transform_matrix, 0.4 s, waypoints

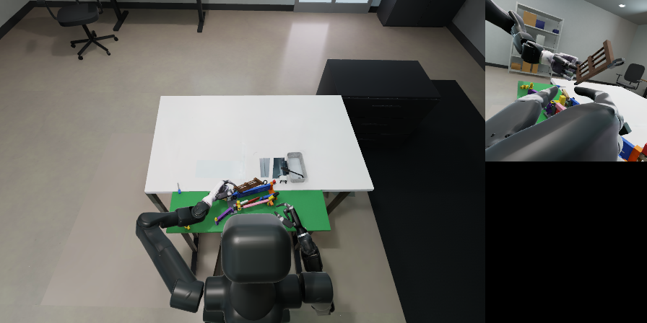R 351 -145 181, 35 93 12, 90 -37 24, 21, tips 2 92 166, 2 133 185, -10 96 122, -27 101 119, -48 106 117. L 469 38 184, 1 -100 -3, 100 1 0, 11, tips -4 107 162, -3 141 170, 7 110 114, 24 113 115, 42 111 114. Camera -88 40 1249, 56 -3 -83, -4 -100 1
right matrix: -0.269 0.896 0.353 0.351 -0.025 -0.372 0.928 -0.145 0.963 0.241 0.122 0.181; gripper: 0.021; thumb: 0.002 0.092 0.166; index: 0.002 0.133 0.185; middle: -0.010 0.096 0.122; ring: -0.027 0.101 0.119; little: -0.048 0.106 0.117
left matrix: -0.005 1.000 0.015 0.469 0.034 0.015 -0.999 0.038 -0.999 -0.005 -0.034 0.184; gripper: 0.011; thumb: -0.004 0.107 0.162; index: -0.003 0.141 0.170; middle: 0.007 0.110 0.114; ring: 0.024 0.113 0.115; little: 0.042 0.111 0.114

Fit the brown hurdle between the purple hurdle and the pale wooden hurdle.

right matrix: -0.224 0.931 0.287 0.363 -0.231 -0.337 0.913 -0.091 0.947 0.138 0.291 0.190; gripper: 0.026; thumb: 0.002 0.093 0.166
left matrix: 0.051 0.968 -0.246 0.417 -0.178 -0.233 -0.956 0.018 -0.983 0.093 0.160 0.185; gripper: 0.000
